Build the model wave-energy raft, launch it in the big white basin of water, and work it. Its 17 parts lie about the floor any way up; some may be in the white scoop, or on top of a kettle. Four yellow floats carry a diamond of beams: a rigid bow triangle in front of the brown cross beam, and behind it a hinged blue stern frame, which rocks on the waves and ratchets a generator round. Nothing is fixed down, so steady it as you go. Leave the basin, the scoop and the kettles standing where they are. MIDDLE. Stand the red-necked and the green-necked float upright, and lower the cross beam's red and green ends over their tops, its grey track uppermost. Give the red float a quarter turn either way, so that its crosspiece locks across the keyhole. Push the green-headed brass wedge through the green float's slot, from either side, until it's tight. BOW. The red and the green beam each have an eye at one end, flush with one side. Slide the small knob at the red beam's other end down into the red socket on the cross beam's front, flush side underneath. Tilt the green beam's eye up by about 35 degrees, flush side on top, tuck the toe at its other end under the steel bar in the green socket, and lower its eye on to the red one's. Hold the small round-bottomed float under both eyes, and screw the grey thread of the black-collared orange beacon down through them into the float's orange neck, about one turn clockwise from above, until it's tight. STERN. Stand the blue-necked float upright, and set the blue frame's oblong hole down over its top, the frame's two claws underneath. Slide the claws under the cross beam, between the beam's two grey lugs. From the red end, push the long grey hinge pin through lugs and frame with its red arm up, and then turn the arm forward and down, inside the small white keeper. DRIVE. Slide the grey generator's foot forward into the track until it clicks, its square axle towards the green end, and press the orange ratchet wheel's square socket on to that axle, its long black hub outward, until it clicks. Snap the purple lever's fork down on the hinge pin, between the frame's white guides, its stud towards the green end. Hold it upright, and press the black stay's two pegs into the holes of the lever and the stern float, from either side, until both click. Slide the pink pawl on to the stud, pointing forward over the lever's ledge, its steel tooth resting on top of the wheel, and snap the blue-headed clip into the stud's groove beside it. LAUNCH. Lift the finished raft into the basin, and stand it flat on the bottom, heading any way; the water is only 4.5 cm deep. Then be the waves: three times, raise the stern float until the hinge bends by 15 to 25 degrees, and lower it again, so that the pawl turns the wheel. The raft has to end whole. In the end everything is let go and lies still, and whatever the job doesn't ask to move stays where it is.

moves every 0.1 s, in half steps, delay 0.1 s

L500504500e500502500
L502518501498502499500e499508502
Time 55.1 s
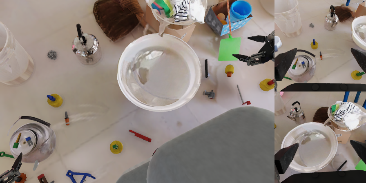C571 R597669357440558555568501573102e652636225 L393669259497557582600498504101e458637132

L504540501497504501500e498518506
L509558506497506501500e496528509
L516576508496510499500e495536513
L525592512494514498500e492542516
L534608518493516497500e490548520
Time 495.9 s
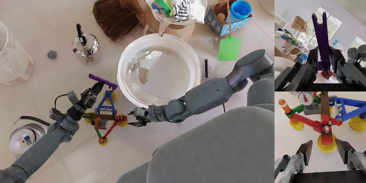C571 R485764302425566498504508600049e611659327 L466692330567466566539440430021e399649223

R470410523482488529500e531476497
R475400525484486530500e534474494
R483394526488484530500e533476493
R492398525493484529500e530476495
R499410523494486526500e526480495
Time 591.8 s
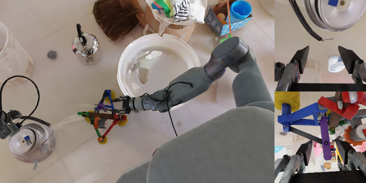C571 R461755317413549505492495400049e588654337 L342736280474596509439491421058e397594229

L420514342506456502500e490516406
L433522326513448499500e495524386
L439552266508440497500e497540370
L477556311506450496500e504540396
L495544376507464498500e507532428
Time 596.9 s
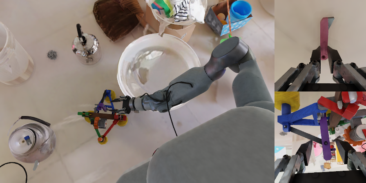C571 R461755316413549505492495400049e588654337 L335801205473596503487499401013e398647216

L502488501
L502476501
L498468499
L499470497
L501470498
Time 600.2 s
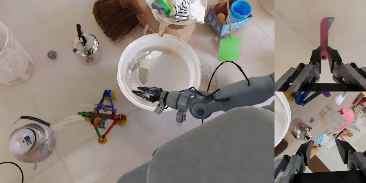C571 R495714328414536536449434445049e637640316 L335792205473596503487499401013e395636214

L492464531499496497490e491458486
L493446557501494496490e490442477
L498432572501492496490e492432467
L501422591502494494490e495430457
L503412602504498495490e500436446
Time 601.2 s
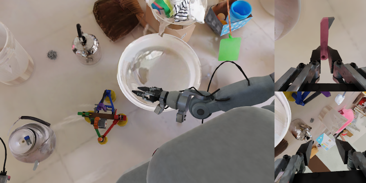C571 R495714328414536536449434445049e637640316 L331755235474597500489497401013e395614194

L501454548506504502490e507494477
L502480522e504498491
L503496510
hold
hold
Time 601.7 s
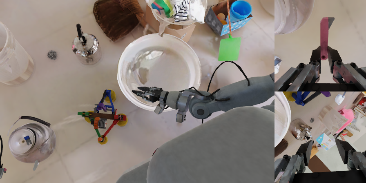C571 R495714328414536536449434445049e637640316 L331749241473596503488500401013e396613190

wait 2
L506500511501502498490e499500502
L517498539508500497490e497498507
L532496577517498496490e495496517
L553492617524498492490e494494526
L574488647529498488490e492494536
L593482668532496485490e492494542
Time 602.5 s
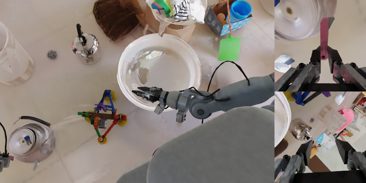C571 R495714328414536536449434445049e637640316 L341748262479596518490516402013e395612195

L616478681535492482490e492494548
L635472686537490478490e492494553
L655466685536490473490e493496557
L668462673533490470490e495498562
L683460658528488468490e496500565
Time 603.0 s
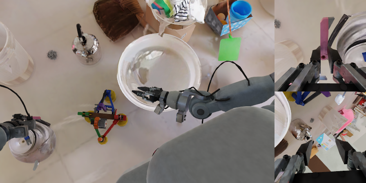C571 R495714328414536536449434445049e637640316 L375740309495588546508547412013e393611208

L690460639522486466490e498502566
L697460616516486463490e502504567
L699466591510486463490e504506566
L697470566503486465490e506508567
L692476541498488467490e508510563
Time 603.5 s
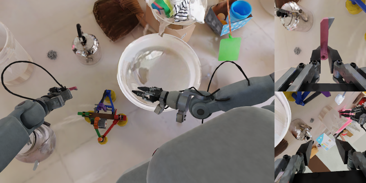C571 R495714328414536536449434445049e637640316 L423731337513581558538550422013e393611225

L685480521495490470490e509512559
L672486501489492472490e510512556
L658488485486494475490e513512550
L639490475485496479490e511512543
L619492469485498483490e511510537
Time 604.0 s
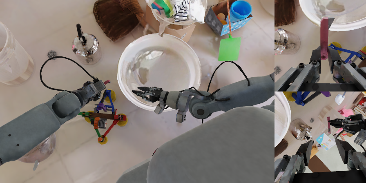C571 R495714328414536536449434445049e637640316 L463728336527581551555531422013e396614238

L595494471488500487490e510508530
L568494475491500490490e507506520
L538496485495500496490e504504512
L517498494e502502505
L505500498
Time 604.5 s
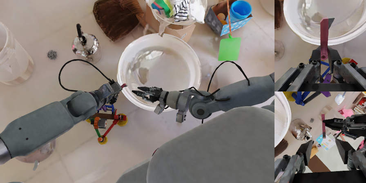C571 R495714328414536536449434445049e637640316 L478727331533582546557522421013e397615243

hold
hold
hold
R477508508499502502485
R458516514497502501485
R466512510497500501489
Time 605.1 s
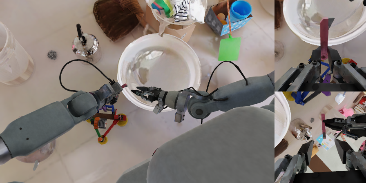C571 R492715328414536537448434446041e636642317 L478727331533582546557522421013e397615243

R471510512500500500489
R470512512500500500492e484534498
R468510511499500502494e485538494
R484510509
R484508507
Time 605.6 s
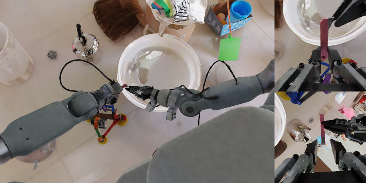C571 R485717331414535537449433446027e630649319 L478727331533583546557522421013e397615243

R485508505
R485508505
R487506506e497520490
R487504506e499522487
R490504505
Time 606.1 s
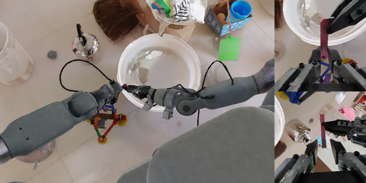C571 R482718333414536537449433446027e629652319 L478727331533583546557522421013e397615243

R490506503
R489506502
R493504502
R496502500500500500472e501510492
R497502501500500500473e504510491
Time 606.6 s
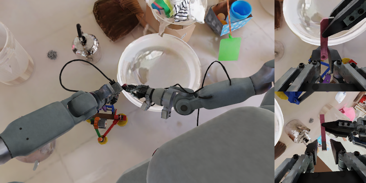C571 R480719333414535537449433446017e628654318 L478727331533583546557522421013e397615243

R498502499500500500483
R498502499500500500492
R498502499500500500492
R498502499500500500492
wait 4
L502498501500500500514
L502498501500500500514
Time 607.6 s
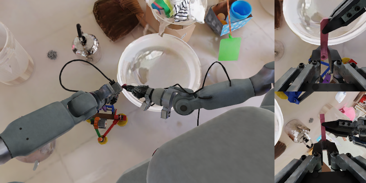C571 R480719333414535538449433446008e628655317 L478727331532583546557522421013e397615243

L502498501500500500511
hold
hold
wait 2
L493490495
L489482489
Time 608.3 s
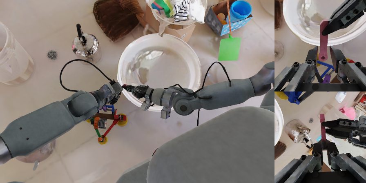C571 R480719333414536538449433446008e628655317 L478727331533583546557522421024e397615243

L489476485
L491476484
L491476484e496470483
Re507508488 L491478486e497468486
Re508510486 L490480487
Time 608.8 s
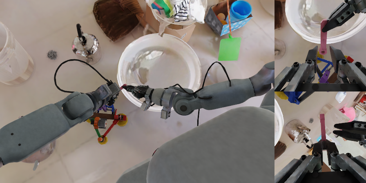C571 R480719333414535537449433446008e628656317 L476720328532583546557522421024e396611238

L495488491
L495490490500500500509
L494488489498500499509
L494486489500500500506e501476492
L494486493e502474494
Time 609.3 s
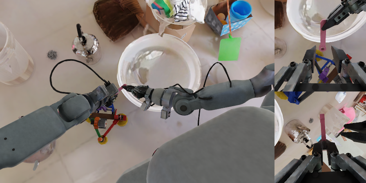C571 R480719333414535538449433446008e629657315 L474717326532583546558522421032e395607235

L495490490
L497490492
Re507508488 L497490492
Re507508488 L496492494
L494494493e503480497
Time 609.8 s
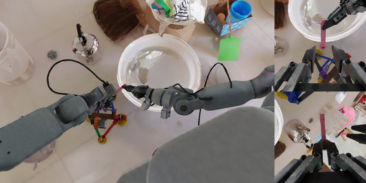C571 R480719333414535537449433446008e629657314 L473714325533582546557522421032e395603233

L495494491e503478499
L496492494
L498492495
L498492495
L497492492
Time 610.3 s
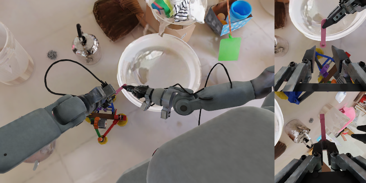C571 R480719333414535538449433447008e630658314 L472712324532582546557522421032e396600232

L497494492
L497494492e503482497
Re504506489 L497494492e503480499
R500500500534486483492e500500500 L497496497
R500500500567472471492
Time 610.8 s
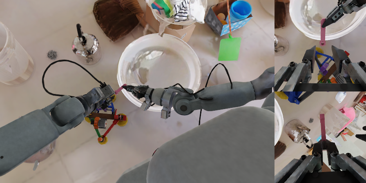C571 R481720333415536538448442438008e629657314 L472711322532583546557522421032e396598230

R498498499578466466492
R501502498578466464492
R502502501580468465492
R502502501580468465492
R501504498580466465492 Le504488506
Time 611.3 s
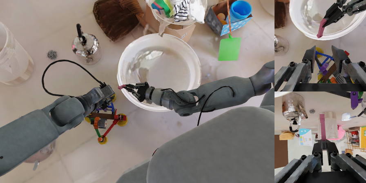C571 R480719333414535538463510408008e627654318 L472711322532583546557522421032e396598230

R499502497578466466492 Le505486509
R500504500578468466492
R499502502580468465492e427426587
R498504499580466465492e363378631
R500500500591460460492e323356633
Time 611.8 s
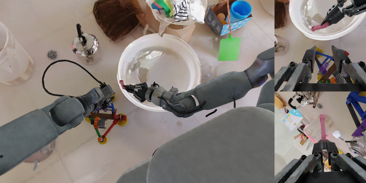C571 R480720332414534538499573432008e620647327 L472711322533583546557522421032e396596231

R509504506563472471492e377400579
R508502507527486485492e448450529
R507506505506498496492
hold
hold
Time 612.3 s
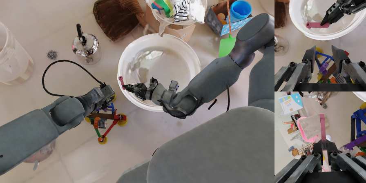C571 R481720332414535537520590461008e600631342 L472711322532583546557522421032e396596231

hold
hold
L501502498497500497500e500502500
L504512491492496493500e499506502
L505522483485490490500e497514503
L512534470477486482500e497522503
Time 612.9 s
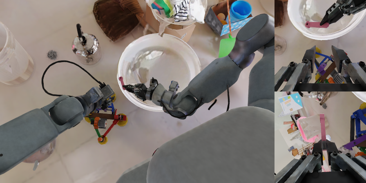C571 R481721332414535537520590462008e600631342 L472712321534583544560517421032e396597232

L516540465473482476500e495528502
L520544460466478472500e493536502
L528542455462474466500e493540502
L532538457460470461500e494544500
L538532457458468458500e494548498
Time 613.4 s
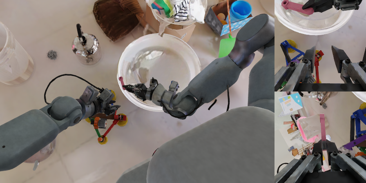C571 R481721332414535537520590462008e600631342 L480722309552582526574473438032e395606232

L541522467457464455500e495550496
L544512476457462451500e496554494
L540502490458460447500e497554492
L531496503459456445500e498554489
L518492520463454447500e499554487
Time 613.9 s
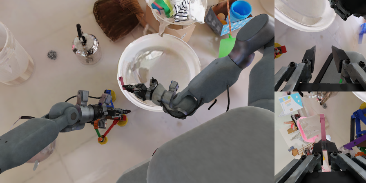C571 R480721332414535537520590462008e600631342 L492723304578560521563424484032e394618231

L504490534467454448500e500552485
L490488543471452448500e502550484
L470492550474452451500e503546482
L454498553476452456500e504544480
L443502553479454460500e504540480
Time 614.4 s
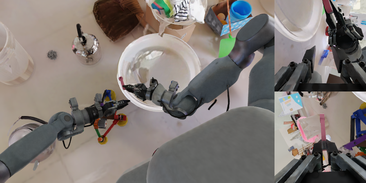C571 R480721332414535537520590462008e600631342 L489719316584530545520405525032e394629227

L437506546483458466500e504536480
L432512542486460471500e503530482
L433512534491464475500e504526484
L441512524493472480500e503520486
L453512516494480487500e503514488
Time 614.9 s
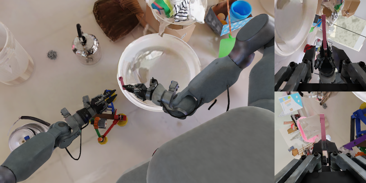C571 R480721332414535537520590462008e600631342 L474720327571516568485408537032e395636224

L470506510497488492500e501508492
L488502504500494496500e500504496
L495498502
L496498500
hold
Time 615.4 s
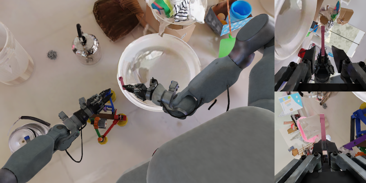C571 R480721332414535537520590462008e600631342 L471721328568514572480409537032e396638223

hold
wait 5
L510502508500500500496
L517504517
L524506522
L524506522
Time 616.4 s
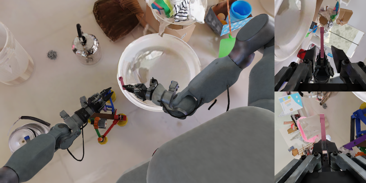C571 R480721332414535537520590462008e600631342 L472721330568514572479409537030e396639224

L522506520e509524506
L521506519e508526501
L516504515
L516504515
L516504513
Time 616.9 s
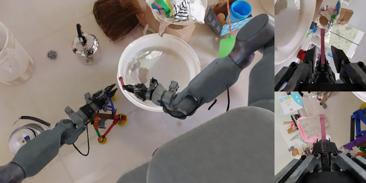C571 R480721332414535537520590462008e600631342 L476722335568514572479409537030e398643226

L516504513
L515504512e507522494
L513504511e508526490
L511500511
L510502508
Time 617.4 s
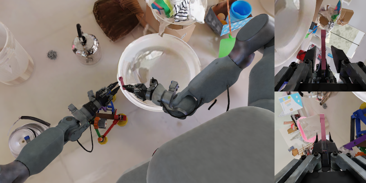C571 R480721332414535537520590462008e600631342 L479723338568514572479409537030e399647226

L512502509
L507502505e506518491
L507502505e507520488
L507500505
L510500506
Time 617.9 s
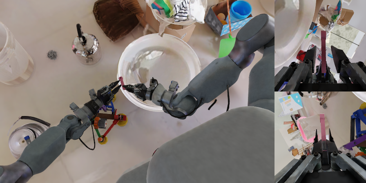C571 R480721332414535537520590462008e600631342 L481724340568514572479409537030e400650226

L512502507
L510502508
L508502507e507520492
L508502507e509524488
L508502507
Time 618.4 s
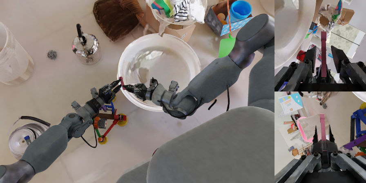C571 R480721332414535537520590462008e600631342 L483724342568514572479409537030e401652226

L510502508
L511500504
L506500502501502498470
L502500501501502498470e505512493
L504502500500502500481e503510493
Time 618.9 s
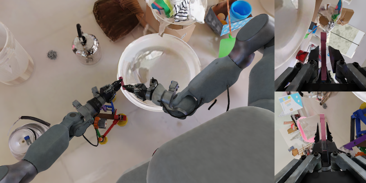C571 R480720332414534537520590462008e600631342 L484724343568513572479409537008e402654226

L504500500500500500492
L503500499500500500492
L503500499500500500492
hold
hold
hold
